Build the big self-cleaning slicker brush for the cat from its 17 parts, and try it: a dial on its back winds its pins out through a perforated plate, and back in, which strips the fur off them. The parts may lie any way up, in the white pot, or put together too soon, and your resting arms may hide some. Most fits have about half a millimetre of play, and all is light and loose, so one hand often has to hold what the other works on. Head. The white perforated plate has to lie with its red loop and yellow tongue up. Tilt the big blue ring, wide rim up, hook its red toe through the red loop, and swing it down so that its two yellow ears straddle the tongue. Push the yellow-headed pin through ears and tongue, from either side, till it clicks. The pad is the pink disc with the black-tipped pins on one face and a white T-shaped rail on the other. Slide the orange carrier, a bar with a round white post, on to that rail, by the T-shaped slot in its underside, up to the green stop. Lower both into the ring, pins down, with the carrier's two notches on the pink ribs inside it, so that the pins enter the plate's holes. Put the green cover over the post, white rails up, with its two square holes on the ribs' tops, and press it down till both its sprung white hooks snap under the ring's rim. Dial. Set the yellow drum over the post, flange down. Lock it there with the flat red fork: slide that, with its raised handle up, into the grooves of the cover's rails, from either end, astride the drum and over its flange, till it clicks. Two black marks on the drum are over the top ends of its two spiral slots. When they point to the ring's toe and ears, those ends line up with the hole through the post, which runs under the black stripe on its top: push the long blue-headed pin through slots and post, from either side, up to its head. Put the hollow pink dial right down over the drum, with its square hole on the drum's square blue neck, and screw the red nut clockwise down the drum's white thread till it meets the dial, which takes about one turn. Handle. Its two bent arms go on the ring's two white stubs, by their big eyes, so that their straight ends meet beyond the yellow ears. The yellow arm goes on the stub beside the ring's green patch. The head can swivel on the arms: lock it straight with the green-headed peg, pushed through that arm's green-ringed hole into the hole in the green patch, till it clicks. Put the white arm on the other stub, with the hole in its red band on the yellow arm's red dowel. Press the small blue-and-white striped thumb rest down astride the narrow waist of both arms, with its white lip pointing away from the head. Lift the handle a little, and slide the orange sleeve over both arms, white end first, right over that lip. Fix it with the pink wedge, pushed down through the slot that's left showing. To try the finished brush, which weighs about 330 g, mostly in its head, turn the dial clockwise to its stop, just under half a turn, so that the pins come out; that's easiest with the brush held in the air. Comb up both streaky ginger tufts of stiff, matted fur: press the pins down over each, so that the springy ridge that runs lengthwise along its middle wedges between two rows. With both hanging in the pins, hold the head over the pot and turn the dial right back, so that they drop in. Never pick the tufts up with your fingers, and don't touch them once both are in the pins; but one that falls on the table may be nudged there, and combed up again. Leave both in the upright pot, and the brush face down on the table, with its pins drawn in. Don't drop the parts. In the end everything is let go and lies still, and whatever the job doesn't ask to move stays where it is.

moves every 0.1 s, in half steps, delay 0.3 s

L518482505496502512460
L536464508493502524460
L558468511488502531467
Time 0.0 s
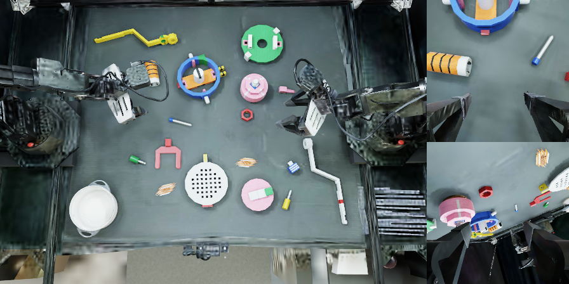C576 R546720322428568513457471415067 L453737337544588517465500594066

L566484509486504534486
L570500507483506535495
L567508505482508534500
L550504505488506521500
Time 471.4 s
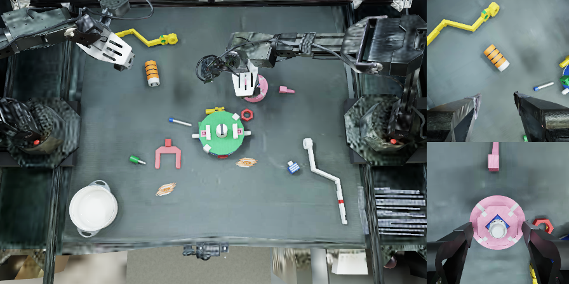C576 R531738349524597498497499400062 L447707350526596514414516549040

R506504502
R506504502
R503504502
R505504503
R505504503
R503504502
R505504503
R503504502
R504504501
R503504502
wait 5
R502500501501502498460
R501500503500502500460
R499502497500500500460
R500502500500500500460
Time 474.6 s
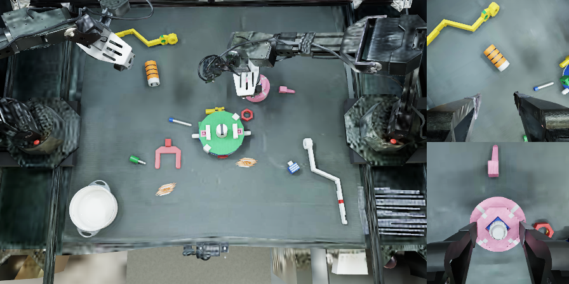C576 R533737349528596497495498400051 L447707350526596514414516549040

R491440503503500507490
R489438505503500507490
R491438503503500507490
R491438503503500507490
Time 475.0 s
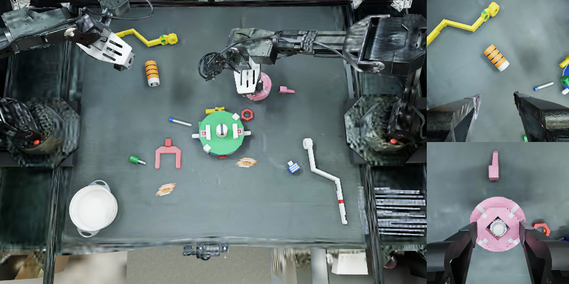C576 R534733349528596497495498400051 L447707350526596514414516549040

R491440503501500506490
R491440503503498507490
R491454503503498507490
R491466503503498507490
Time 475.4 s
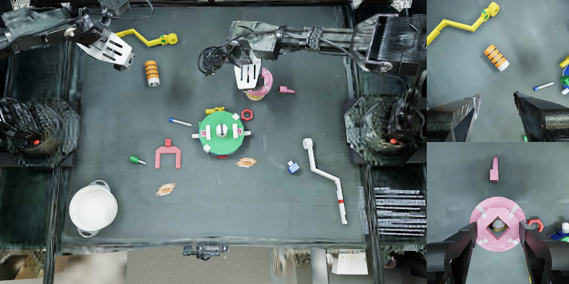C576 R533726349528596497494499400051 L447707350526596514414516549040

R492476502503498507490
R492480502501498506490
R492480502503498507490
R492480502503498507490
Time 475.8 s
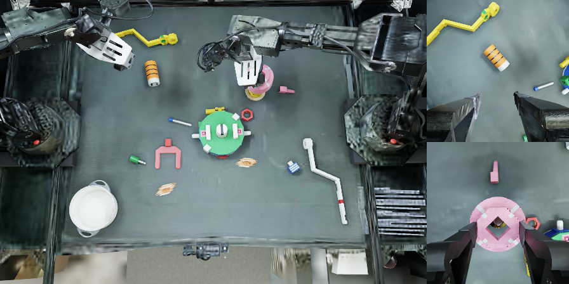C576 R533722349528596497494499400051 L447707350526596514414516549040

R491480503503498507490
R492480502501498506490
R492480502503498507490
R492480502502498508490
R493480500503498507490
R494480501501498506490
R494482501501498506490
R492482502503498507490
R493482503503498507490
R493482500503500507490
R493482500501500506490
R494482501501500506490
R493482503501500506490
R493482503503498507490
R493482503503500507490
R493482503503498507490
R494482501
R494482501501500506490
R493480503503500507490
R494448505503500507490
R495416507503500507490
R498432535503508507490
R502468560502514508490
R506496572503518507490
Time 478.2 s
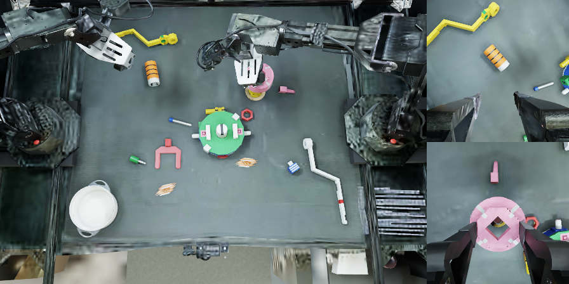C576 R533718350528596497494499400051 L447707350526596514414516549040

R510512577503520507490
R509522574503518507490
R508524569503516507490
R512524571503518507490
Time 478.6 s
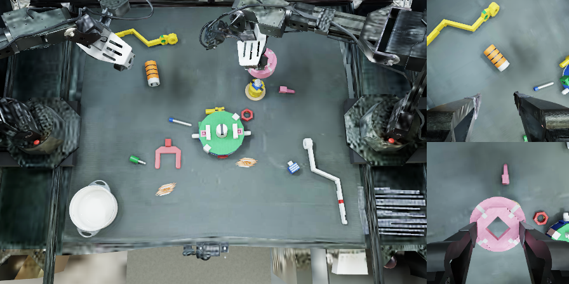C576 R535715360526596495484499401051 L447707350526596514414516549040

R514526571504518505490
R515524566502516504490
R511532551502512504490
R502536536502508504490
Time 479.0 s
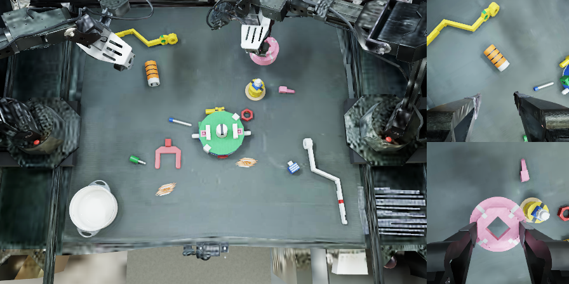C576 R538721372523597493472499404051 L447707350526596514414516549040

R498536523502504504490
R498532511
R499530504
R500526500
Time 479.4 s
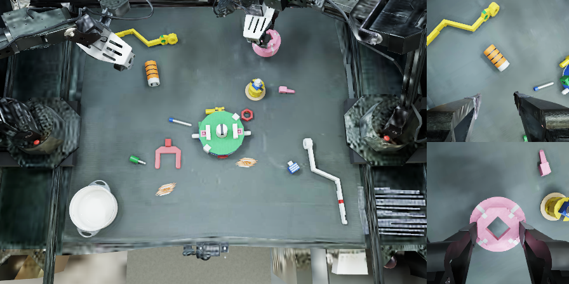C576 R540728380522597492466500406051 L447707350526596514414516549040

R500516500
R500512500
R500512500
R500514500
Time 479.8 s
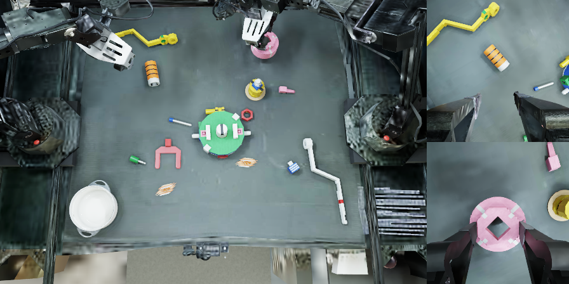C576 R540732380521597492466500406051 L447707350526596514414516549040

R500514500
R501512498
R501508498
hold
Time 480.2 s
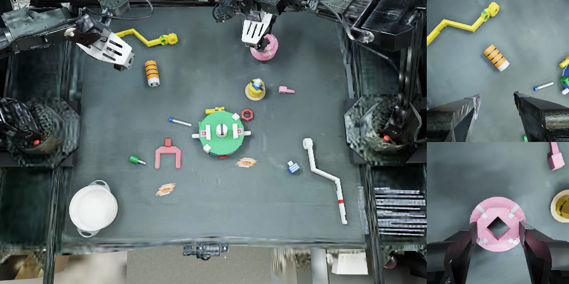C576 R540735380521597492466500406051 L447707350526596514414516549040

hold
hold
hold
R500496500
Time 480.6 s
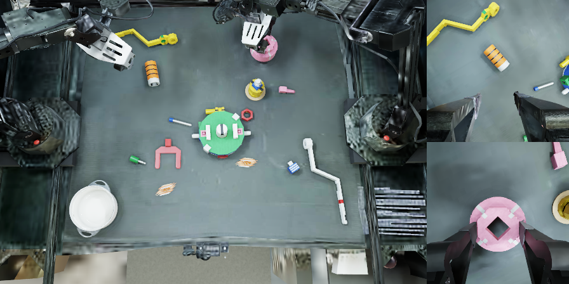C576 R540737380522597492466499406051 L447707350526596514414516549040

R500496500
hold
hold
hold
R498496499
hold
hold
hold
R499496502
hold
R497496501
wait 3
R500502500
R500508500
R500512500
R502516497
R502520497
R503522495
R503524495
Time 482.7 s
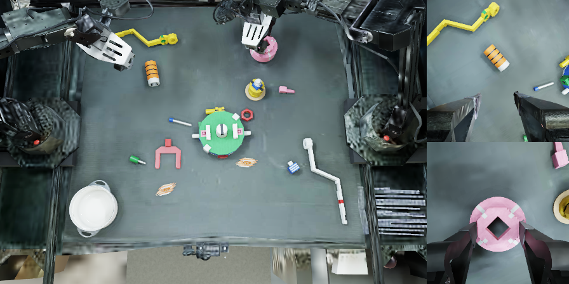C576 R540737380521598492466500406051 L447707350526596514414516549040

R503526495
R503522495
R505520493
R503516495
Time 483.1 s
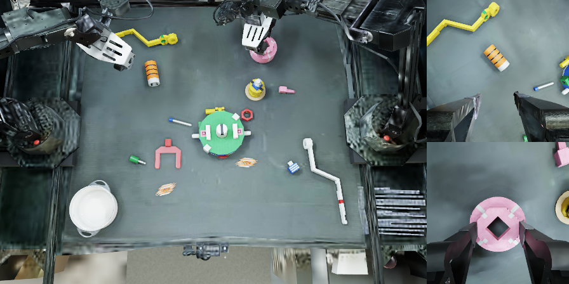C576 R540739380519598493466500406051 L447707350526596514414516549040

R505514496
R503514495
R503514495
R505514496
R503514495
R502514497
R502514497
R503514495
R503514495
R504514498
R502514497
R502514497
R504514498
R503514495
R502514497
R502514497
R502512497
R502514497
R502514497
R503514495
R502514497
R502514497
R504514498
R503514495
R503514495
R502514497
R505520496
R504524498
R506530495
R507532493
R506528495
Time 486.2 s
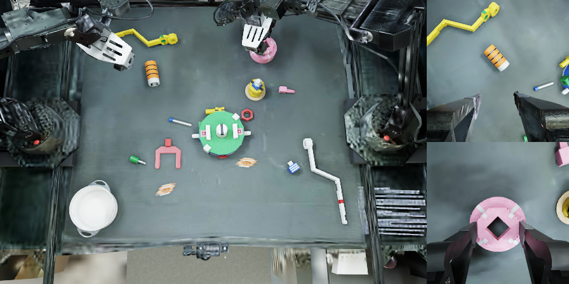C576 R540739380519598493466500406051 L447707350526596514414516549040

R505522493
R503508495
R502498497
hold
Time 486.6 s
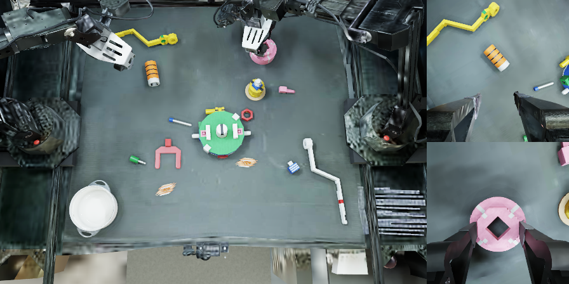C576 R540741380519598493466500406051 L447707350526596514414516549040

hold
R496502502
R496504502
R497504501
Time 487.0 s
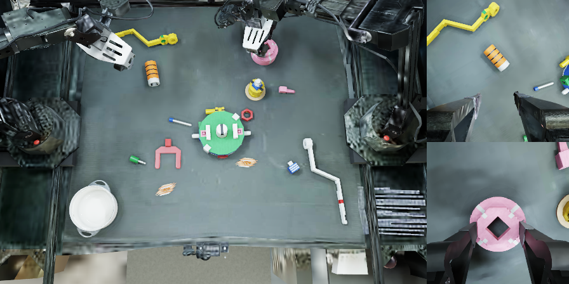C576 R541741380521597492465500406051 L447707350526596514414516549040

R499504502
R498506499
R500506500
R501506498
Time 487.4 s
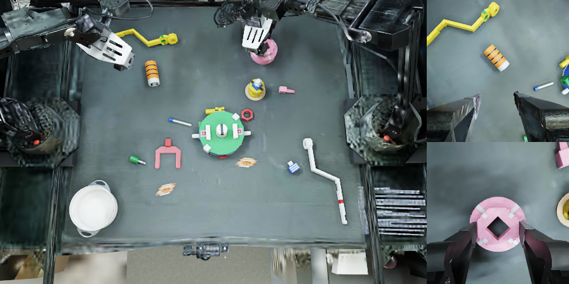C576 R540740380520598492465500406051 L447707350526596514414516549040

R501506498
R501506498
R501506498
R501506498
R501508498
R501506498
R501506498
R501506498
R501506498
R501506498
R500504500
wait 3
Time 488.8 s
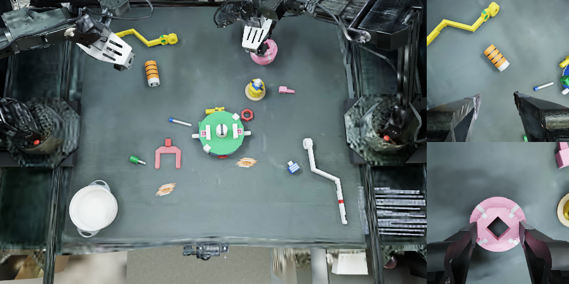C576 R541741380521597492465500406051 L447707350526596514414516549040

hold
hold
R498504499
R500506500
R500504500
hold
R499500497
R501498498
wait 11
R500498500500500500514
R500498500500500500511
R500498500500500500509
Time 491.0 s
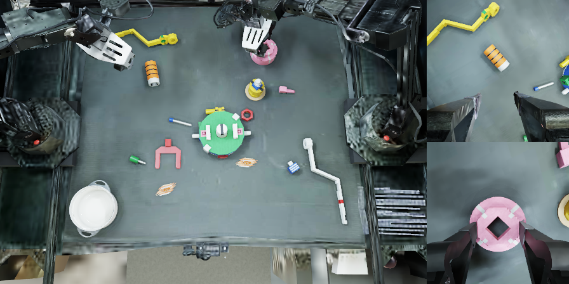C576 R540741380521597492465500406051 L447707350526596514414516549040

hold
hold
hold
hold
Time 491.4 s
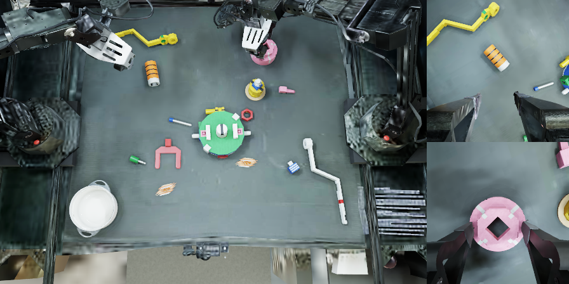C576 R541741380521597492465500406061 L447707350526596514414516549040

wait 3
R495466504
R492434504
R486412488502506501500
R481406468502514504500
R477430442502522504500
R474456429501528503500
R478478429499526502500
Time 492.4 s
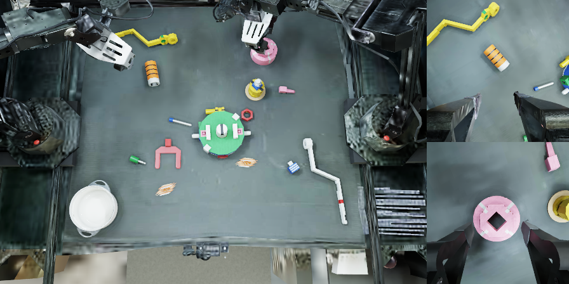C576 R539730378522597491462500407061 L447707350526596514414516549040

R486486425498526499500
R492488431498526499500
R493490437498522499500
R497492452498518499500
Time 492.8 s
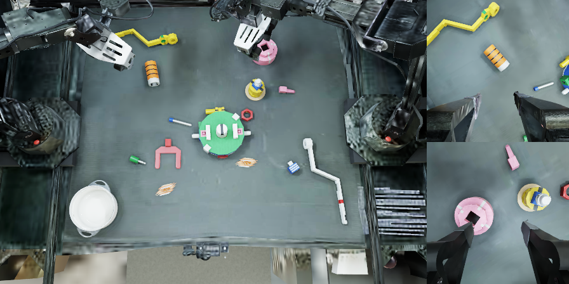C576 R535723366519598488448500415061 L447707350526596514414516549040

R500500461498516499500
R501506467498512499500
R500510471500510500500
R502510477500510500500
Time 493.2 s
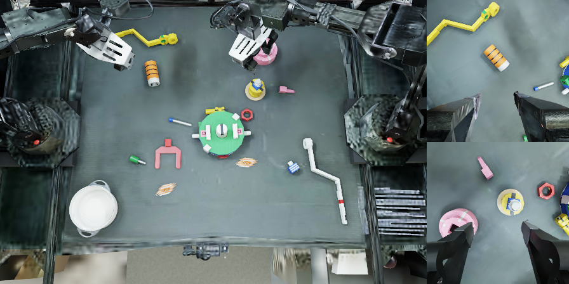C576 R534722357518597485438500422061 L447707350526596514414516549040

R501508481500508500500
R501510484498508499500
R501510481498508499500
R501508481498508499500
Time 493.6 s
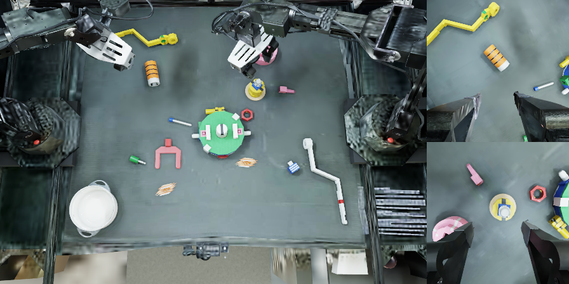C576 R533723353517597485434500425061 L447707350526596514414516549040

R500506486500506500500
R501504491
R503504495
R504502498
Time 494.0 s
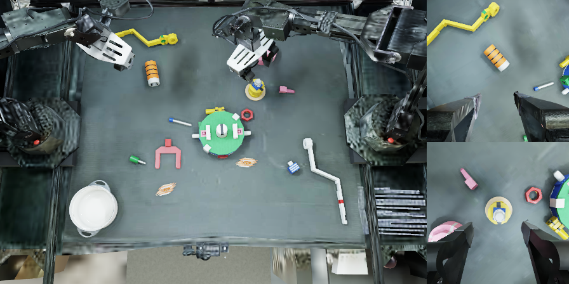C576 R533724350517597484431500427061 L447707350526596514414516549040

R503502499
R504504498
R504502498
R504502498
R504502498
R504504498
hold
R504504498
R504502498
R504504498
R504504498
R504504498
hold
R504502498
R504502498
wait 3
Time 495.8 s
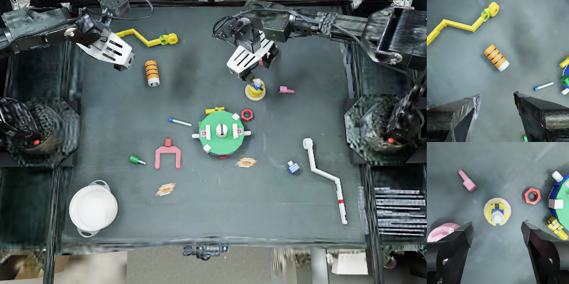C576 R533724350516597484431500428061 L447707350526596514414516549040

hold
hold
R500506500498500499478
R500512500499500497478
R502520501499500497487
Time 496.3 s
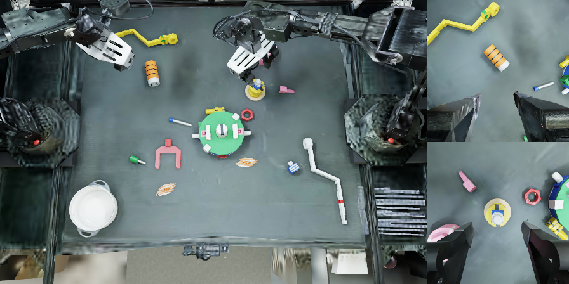C576 R534724350517597484431500428061 L447707350526596514414516549040

R502526501
R503532499
R504536498
R504538498
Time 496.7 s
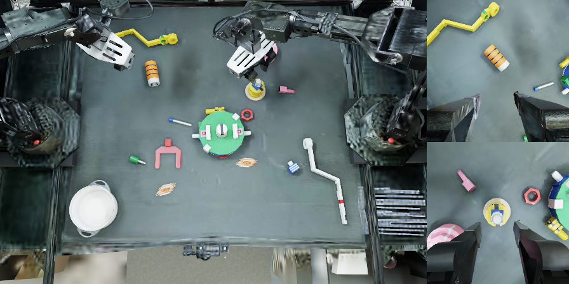C576 R533725350516597484430499428040 L447707350526596514414516549040

R504540498
R504540498
R505536496
R505534496
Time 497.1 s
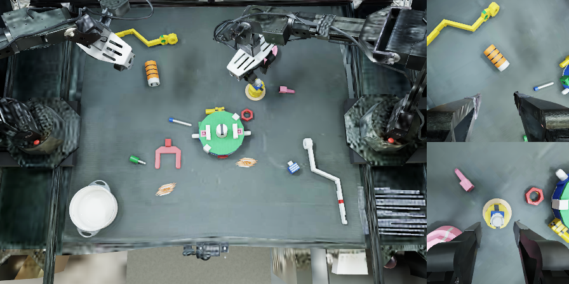C576 R533729350516597484430499428040 L447707350526596514414516549040

R505532496
R504532498
R505532496
R507528497
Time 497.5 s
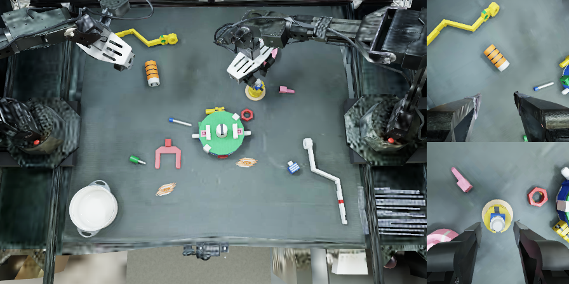C576 R534733350516597484430500429040 L447707350526596514414516549040

R504520498
R505518496
R505516496
R504514498
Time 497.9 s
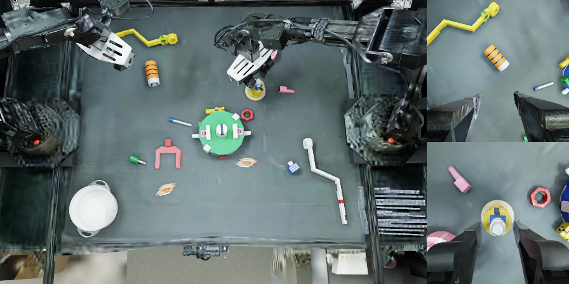C576 R534735349516597484430500429040 L447707350526596514414516549040

R504514498
R504514498
R502512497
R504514498
R504514498
R504514498
R504512498
R504512498
R504512498
R502514497
R504512498
R504514498
R504514498
R502514497
R504512498
R504512498
R503512499
R504512498
R504512498
R504512498
R502512497
R504516498
R504518498
R502516497
R505516496
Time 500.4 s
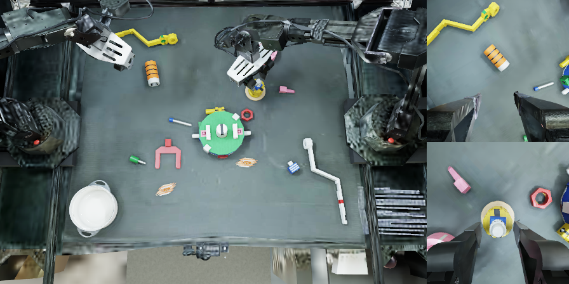C576 R534736349517597484430500429040 L447707350526596514414516549040

R504512498
R503510499
R503506499
R500502500
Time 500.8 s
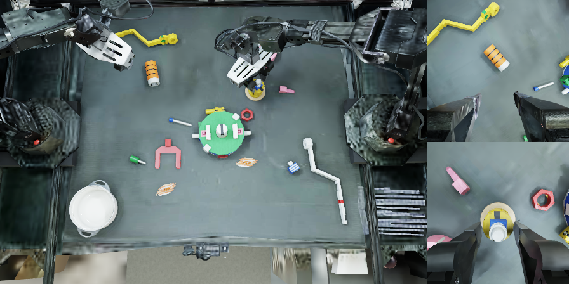C576 R534738349517597484430500429040 L447707350526596514414516549040

hold
R503504499
hold
R502504501
R502504501
hold
R500502500498500499461
R500502500497500498461
R500502500498500499475
R499504502500500500479
R499504502500500500480
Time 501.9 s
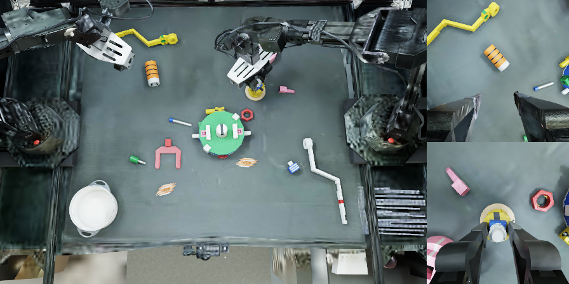C576 R535738349518597483430500428022 L447707350526596514414516549040

R499504502500500500480
R499504502
R499504502
R499504502
R501504503
hold
hold
R499504502
R499504502
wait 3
R499464502
R497426501
R474412482503516502490
R449412465505532506490
R436430448507540507490
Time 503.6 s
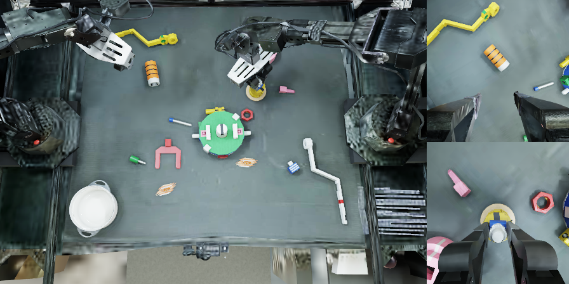C576 R535735348520596482431501428022 L447707350526596514414516549040

R436440441506540509490
R452454460504528508490
R455452459503526507490
R454450454503532507490
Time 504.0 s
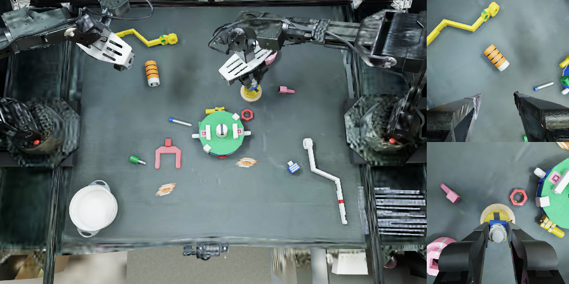C576 R527725341515597481416503446022 L447707350526596514414516549040

R458456459503528507490
R457452453500528507490
R456446448500532507490
R463452455500526507490
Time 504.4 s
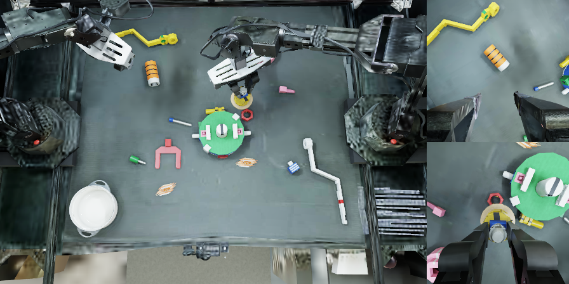C576 R521720333511597480408503461022 L447707350526596514414516549040

R463448448498526506490
R465446449498530506490
R468448451498528506490
R471464453498524506490
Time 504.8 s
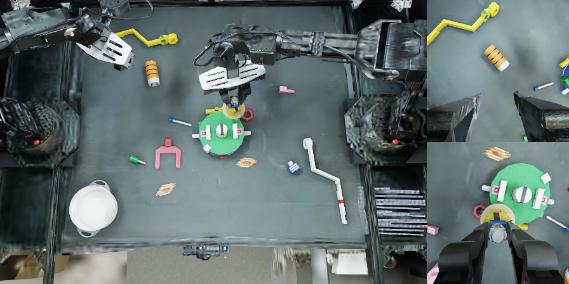C576 R516715325508597477402503478022 L447707350526596514414516549040

R477476460498520506490
R478482468498518506490
R483484476499512504490
R487492486499508504490
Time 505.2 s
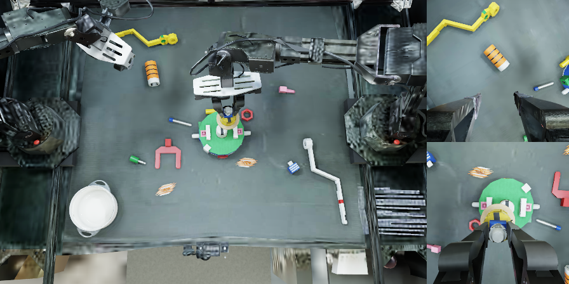C576 R512712317505597475400503494022 L447707350526596514414516549040

R492496494501504506490
R492502497
R497506498
R501512498
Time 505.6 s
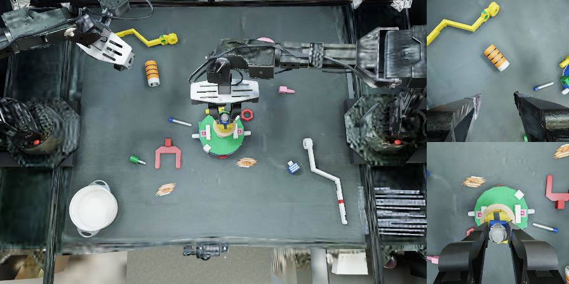C576 R510712314502597474400502499021 L447707350526596514414516549040

R501510498
R501506498
hold
hold
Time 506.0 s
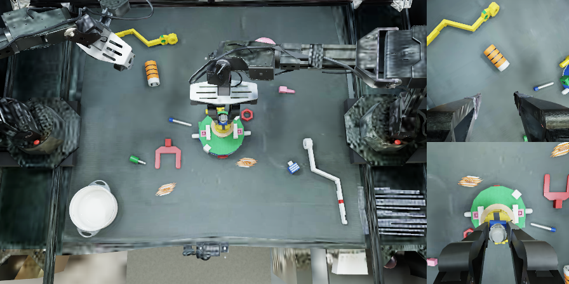C576 R509714314500597475400500500021 L447707350526596514414516549040

hold
R501506498
R499510494
R499514494498498499490
R498516496
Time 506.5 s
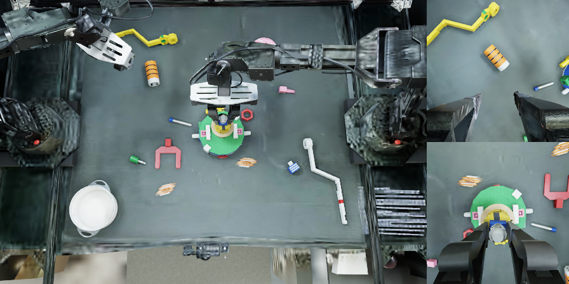C576 R509715314500597475400500500021 L447707350526596514414516549040

R498512496
R501506498
hold
hold
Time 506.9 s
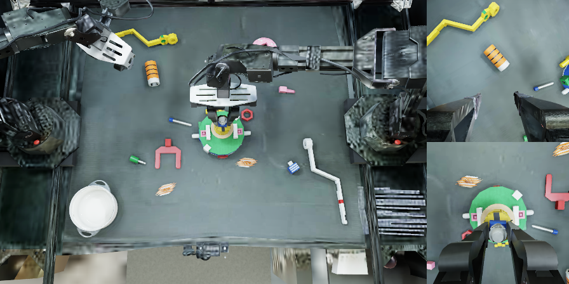C576 R509717314501597474400501500021 L447707350526596514414516549040

hold
hold
R499504497501500498490
R500508500
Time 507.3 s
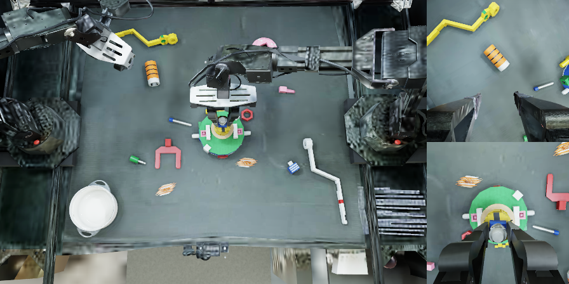C576 R509717314501597474400501499021 L447707350526596514414516549040

R500510500
R500512500499502497490
R499510502
R499510502
R499510502
R502510501
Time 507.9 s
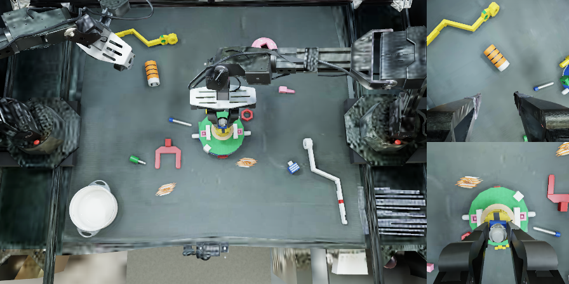C576 R509719313502597474400502499021 L447707350526596514414516549040

R502508501
R500504500
hold
hold
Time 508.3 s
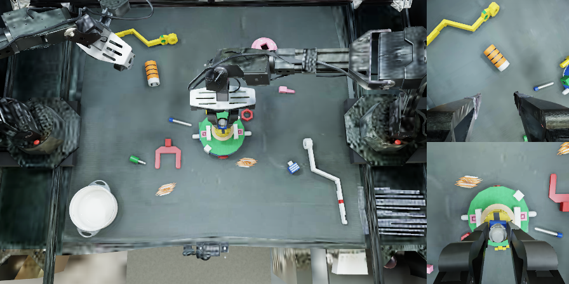C576 R509720313502597474400502499021 L447707350526596514414516549040

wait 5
R501506503
R499512502
R499512502
R502514501
R503516499
R500512500
